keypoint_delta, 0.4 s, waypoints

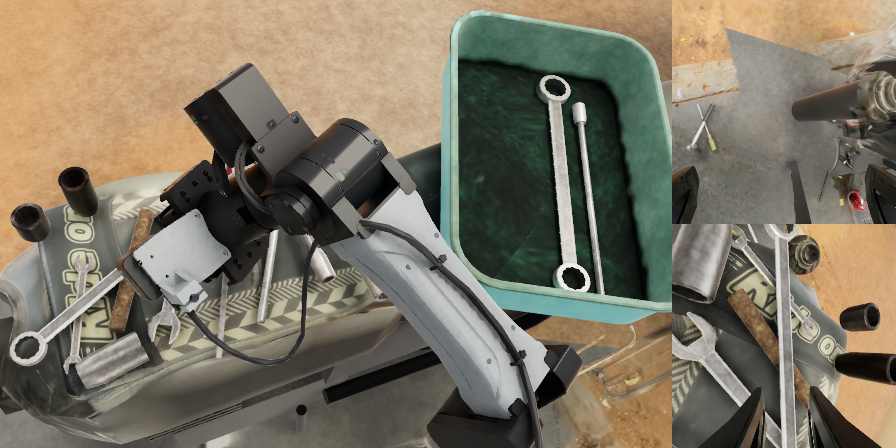R -93 565 257, -66 75 -4, -63 -53 57, 28. L -409 583 119, -13 89 44, 97 1 25, 98. Camera 752, 12 88 46, 99 -13 0

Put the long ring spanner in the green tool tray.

R486542518501502498496496503 L500500500500499500500499500
